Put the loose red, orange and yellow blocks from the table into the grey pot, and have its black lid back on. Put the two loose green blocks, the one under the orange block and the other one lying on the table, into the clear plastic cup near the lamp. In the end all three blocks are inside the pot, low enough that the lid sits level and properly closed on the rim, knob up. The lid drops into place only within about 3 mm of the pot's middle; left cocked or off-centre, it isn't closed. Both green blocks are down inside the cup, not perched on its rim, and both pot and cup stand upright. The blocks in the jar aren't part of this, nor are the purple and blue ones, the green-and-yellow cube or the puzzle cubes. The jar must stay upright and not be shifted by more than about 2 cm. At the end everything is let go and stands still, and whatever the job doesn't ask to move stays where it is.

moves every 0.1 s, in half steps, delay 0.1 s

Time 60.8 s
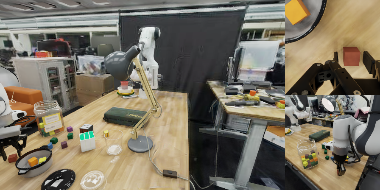C518 R353620380500600501413500451045e367457331

R501502498498500499460
R501502496498500499465
R501500496498500499475
R503500497498500499475
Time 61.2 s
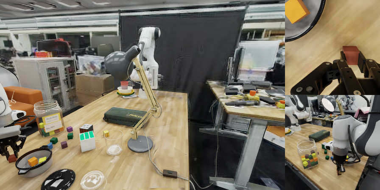C518 R353620380500600501413501451025e366457331

R503500497498500499475
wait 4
R502486494
R503472491
R502446494
R501420498
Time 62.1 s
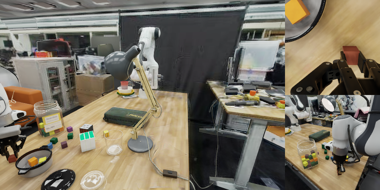C518 R353620380501600500413500451025e366456331

R500424500
R499436497
R498456489
R496474486
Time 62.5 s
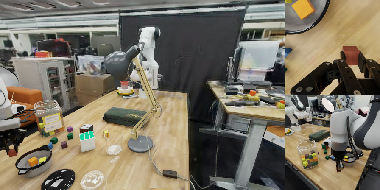C518 R353613382502600500413501451025e367452326

R496482486
R496482488
R496482492
R497484497
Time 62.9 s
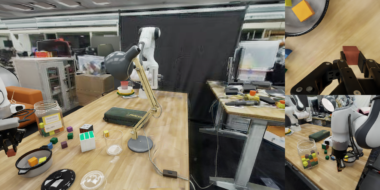C518 R353612380501600500413501451025e368451325

R499488497
R500494500
hold
R499504502
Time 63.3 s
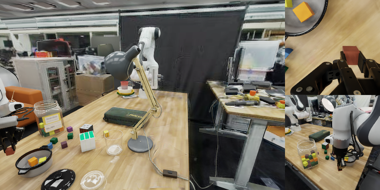C518 R353609380500600500413501451025e369449323

R499506502
R499506502
R499506502
R499506502
